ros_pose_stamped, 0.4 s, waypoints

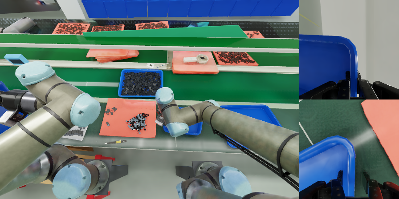R 314 -99 28, 1 -15 -99, 52 84 -12, 38. L 257 583 419, 7 99 12, 4 -13 99, 12. Camera 65 -1 754, 47 2 -88, 1 -100 -2
right_pose: {position: {x: 0.3136, y: -0.0994, z: 0.0282}, orientation: {x: 0.270, y: 0.960, z: -0.070, w: 0.027}}
right_gripper: {position: 0.0381}
left_pose: {position: {x: 0.2569, y: 0.5831, z: 0.4186}, orientation: {x: 0.037, y: 0.661, z: 0.749, w: 0.008}}
left_gripper: {position: 0.0122}

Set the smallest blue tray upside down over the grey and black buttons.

right_pose: {position: {x: 0.3126, y: -0.1007, z: 0.0227}, orientation: {x: 0.269, y: 0.960, z: -0.071, w: 0.026}}
right_gripper: {position: 0.0000}
left_pose: {position: {x: 0.2571, y: 0.5830, z: 0.4186}, orientation: {x: 0.037, y: 0.661, z: 0.749, w: 0.008}}
left_gripper: {position: 0.0004}
